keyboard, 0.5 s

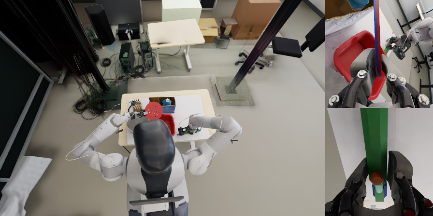R 248 1263 444, -5 100 -3, -21 1 98, 28. L -132 1063 546, 89 25 37, 41 -78 -47, 7. Camera 1294, 0 87 49, 100 0 0

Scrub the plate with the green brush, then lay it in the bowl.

R> d3 r101 w43 i6 e18 j8 x28 L> x7
